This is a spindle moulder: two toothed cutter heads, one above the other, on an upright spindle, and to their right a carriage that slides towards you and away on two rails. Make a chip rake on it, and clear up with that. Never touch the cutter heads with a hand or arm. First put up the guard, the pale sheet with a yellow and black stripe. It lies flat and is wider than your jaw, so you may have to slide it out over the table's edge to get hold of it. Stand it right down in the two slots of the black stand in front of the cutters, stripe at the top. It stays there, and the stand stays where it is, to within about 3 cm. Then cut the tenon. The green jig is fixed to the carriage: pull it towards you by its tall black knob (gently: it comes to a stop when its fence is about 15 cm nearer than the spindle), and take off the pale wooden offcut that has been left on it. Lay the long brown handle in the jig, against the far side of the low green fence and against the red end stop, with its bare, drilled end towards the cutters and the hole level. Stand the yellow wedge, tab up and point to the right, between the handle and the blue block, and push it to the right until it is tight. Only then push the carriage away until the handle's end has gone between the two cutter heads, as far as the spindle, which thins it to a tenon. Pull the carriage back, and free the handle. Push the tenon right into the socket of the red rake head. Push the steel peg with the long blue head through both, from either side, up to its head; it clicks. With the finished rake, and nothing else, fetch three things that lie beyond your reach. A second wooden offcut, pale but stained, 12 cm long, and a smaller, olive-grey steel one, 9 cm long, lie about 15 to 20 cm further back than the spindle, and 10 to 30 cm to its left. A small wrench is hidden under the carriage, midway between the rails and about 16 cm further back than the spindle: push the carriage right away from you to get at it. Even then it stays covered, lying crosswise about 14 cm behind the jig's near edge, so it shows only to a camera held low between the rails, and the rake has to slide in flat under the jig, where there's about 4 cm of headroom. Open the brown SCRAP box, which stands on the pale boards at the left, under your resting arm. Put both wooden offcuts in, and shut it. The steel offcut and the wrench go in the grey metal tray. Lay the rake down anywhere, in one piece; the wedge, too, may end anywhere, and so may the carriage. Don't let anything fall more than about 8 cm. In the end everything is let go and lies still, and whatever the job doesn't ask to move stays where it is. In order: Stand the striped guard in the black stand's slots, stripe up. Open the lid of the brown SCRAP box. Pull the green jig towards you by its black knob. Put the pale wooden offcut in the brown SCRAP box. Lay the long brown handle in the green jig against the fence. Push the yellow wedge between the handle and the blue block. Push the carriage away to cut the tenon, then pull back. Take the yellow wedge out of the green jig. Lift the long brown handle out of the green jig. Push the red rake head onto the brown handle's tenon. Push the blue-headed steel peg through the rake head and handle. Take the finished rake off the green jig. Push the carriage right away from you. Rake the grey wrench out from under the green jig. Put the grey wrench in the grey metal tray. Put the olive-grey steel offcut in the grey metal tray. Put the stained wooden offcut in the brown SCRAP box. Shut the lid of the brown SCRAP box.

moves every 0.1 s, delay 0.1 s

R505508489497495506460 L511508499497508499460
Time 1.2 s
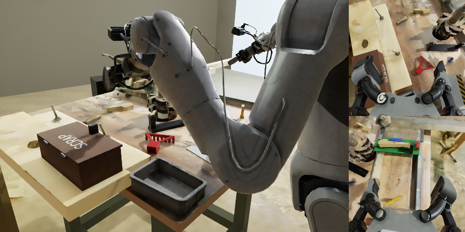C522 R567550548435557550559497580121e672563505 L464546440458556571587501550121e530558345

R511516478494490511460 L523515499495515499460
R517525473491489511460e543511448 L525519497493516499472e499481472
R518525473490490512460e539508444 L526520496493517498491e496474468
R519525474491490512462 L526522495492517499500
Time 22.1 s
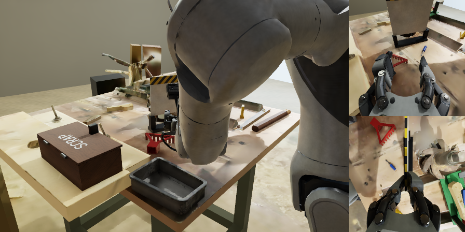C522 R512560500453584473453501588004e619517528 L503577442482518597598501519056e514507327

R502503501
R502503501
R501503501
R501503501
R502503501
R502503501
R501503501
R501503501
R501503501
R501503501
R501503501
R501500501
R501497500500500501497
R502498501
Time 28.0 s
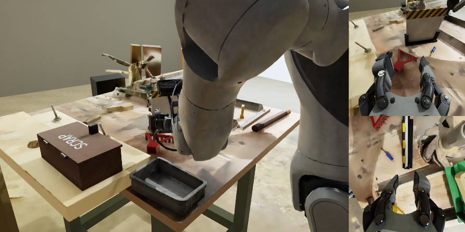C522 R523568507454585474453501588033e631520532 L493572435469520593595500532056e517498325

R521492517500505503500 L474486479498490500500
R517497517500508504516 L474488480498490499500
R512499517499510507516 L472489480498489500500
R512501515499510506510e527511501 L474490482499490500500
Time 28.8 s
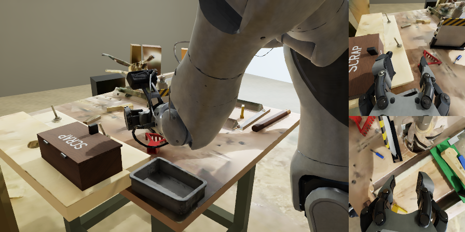C522 R533566521435575487478497597049e653523534 L470565419444525579581500558056e522488322

R511501516499511507500 L467496485499491500500
R511502515499510506500 L468497486499491500500e498497502
R512503515500510505500 L468496486499491500500e497498503
R511501516500510506500 L467499485499491500500
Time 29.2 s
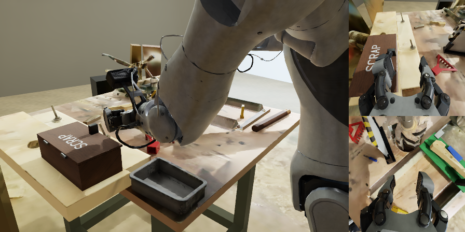C522 R537565528427568498494497600049e662524533 L457564414434526571573499568056e522487322

R511501515499509506500 L468499485499492500500
R511502520500512507500 L482499493499496500500
R511502525500515509500 L494498499
R510504527501515509500
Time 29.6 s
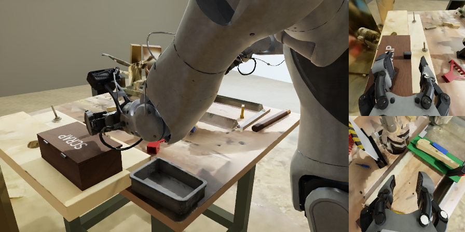C522 R540565537420559511512498599049e669525531 L449564410430527565568500573056e522487322

R509505528501515508500
R507505528502515509500
R505505530502515509500
R503506531503514508500
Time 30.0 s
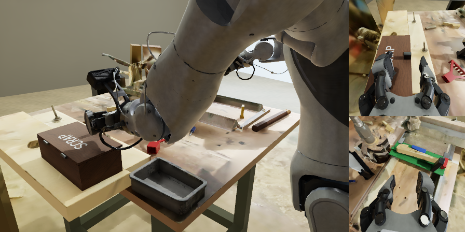C522 R543566550417547532535498594049e673527530 L449564410429527565568500573056e522487322

R501506534503515508500
R499505530503513508500e492519497
R498505524502511506500e492519496
R498506519502509505500
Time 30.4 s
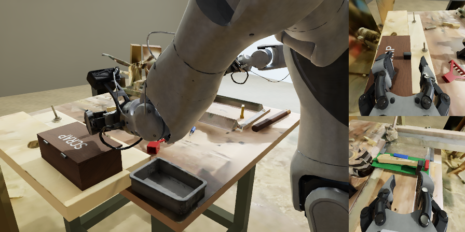C522 R544567564421536550553498585049e672532529 L449564410429527565568500573056e522487322

R497504509501505503500
R498503507500504502500
R498501509501504503500
R498502509501504503500
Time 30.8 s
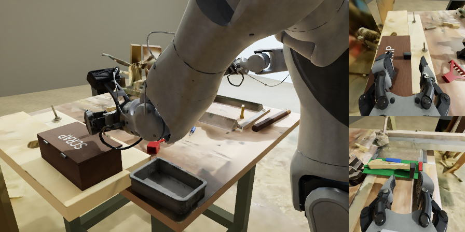C522 R543568569424531557559498581049e670535528 L449564410429527565568500573056e522487322

R498503507501504502500
R498502505500503502500
R498501504500502502500
R499501505500503502500
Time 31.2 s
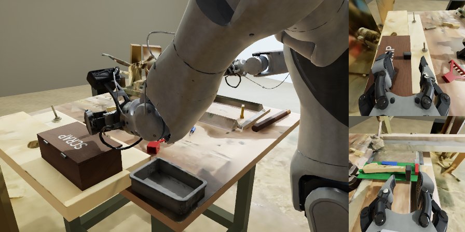C522 R543568572425528560563499578049e668537528 L449564410429527565568500573056e522487322

R499501505500503502500
R498501504500502501500
R498501502
hold
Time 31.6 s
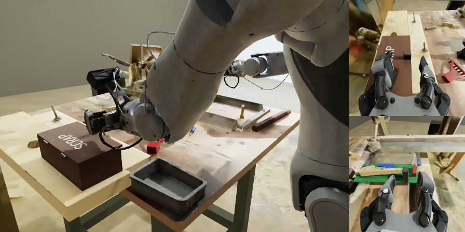C522 R543569574427527563565500576049e667538527 L449564410429527565568500573056e522487322

R498499499
hold
hold
hold
hold
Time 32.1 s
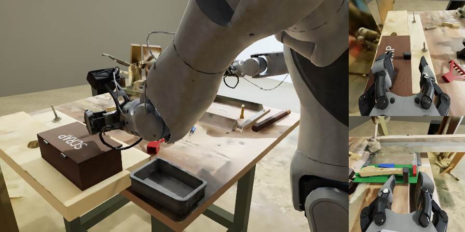C522 R543568574427526563565500576049e666539527 L449564410429527565568500573056e521489323

hold
R493513504 L493509507
R486525509 L486519514
R487526507500500500500 L488518514
R488519507 L488511511
R486514509 L486507511
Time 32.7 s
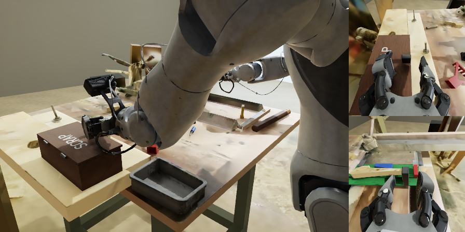C522 R538576577427526563565500576049e660542527 L444570415430528565568500573056e518496324

R485509511 L491502508
R485505511 L497500503
R491502506500500501460 L500500500501500500460
R497501501500500500460 L500500499501500500460
